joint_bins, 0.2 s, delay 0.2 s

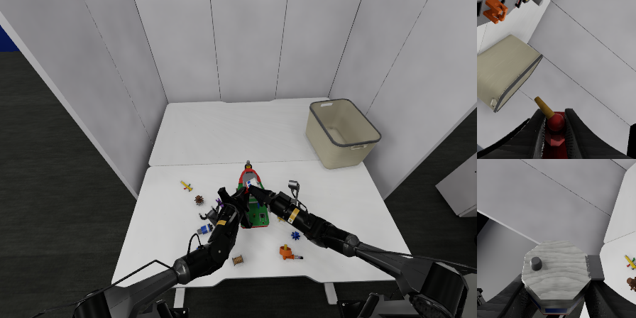R joints 41 87 -49 -15 -32 73, 326 20 333, 65 76 0, 38 -32 -87, 47. L joints -52 76 -45 -61 -33 -76, 325 56 321, 90 -40 -17, 37 50 79, 16. Camera -45 70 929, 65 0 -76, -3 -100 -3

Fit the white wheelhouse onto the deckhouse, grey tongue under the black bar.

127 125 131 127 128 129 157 161 141 95 105 171 195 0
